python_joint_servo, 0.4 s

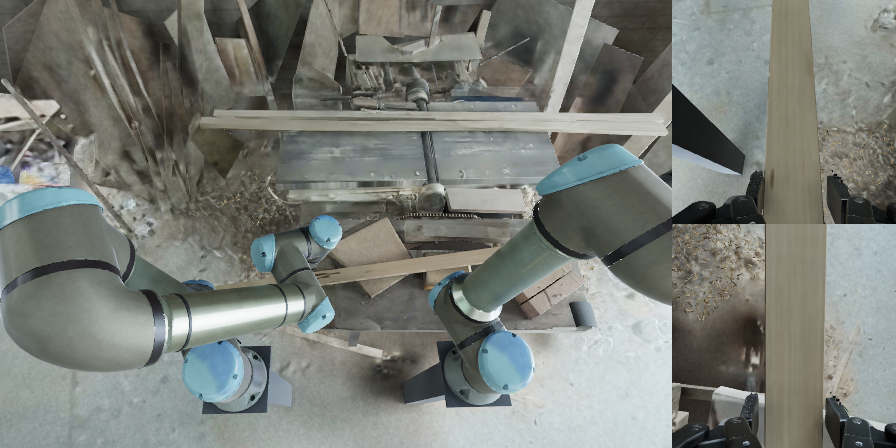R joints 24 -78 111 -129 -93 -160, 332 -742 149, -1 -9 -100, -100 -8 2, 51. L joints 28 -95 142 -114 -82 22, 253 195 66, -5 42 -90, 100 8 -1, 48. Camera -97 48 1047, 48 -1 -88, -2 -100 0
right.servo_j([0.427, -1.353, 1.946, -2.249, -1.616, -2.789])
right.gripper.move(0.051)
left.servo_j([0.487, -1.653, 2.476, -1.987, -1.427, 0.385])
left.gripper.move(0.048)

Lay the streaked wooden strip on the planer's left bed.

right.servo_j([0.427, -1.353, 1.946, -2.250, -1.617, -2.789])
right.gripper.move(0.001)
left.servo_j([0.487, -1.653, 2.476, -1.987, -1.427, 0.384])
left.gripper.move(0.002)
